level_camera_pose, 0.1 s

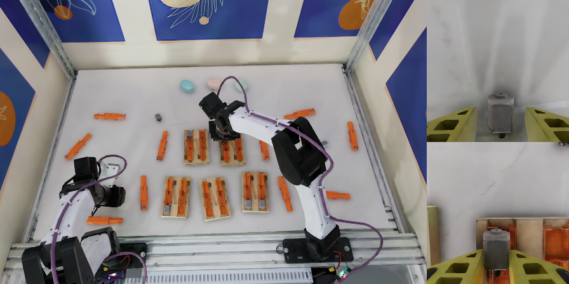R 23 919 578, -2 93 36, 100 0 6, 19. L -342 939 357, 3 94 34, 99 0 -11, 35. Camera 954, -1 86 51, 100 2 0
R506730394498593536600500506019 L414735339503594534599500489035

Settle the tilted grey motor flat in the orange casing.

R506730394498593535600500506005 L414735339503594534599501489036
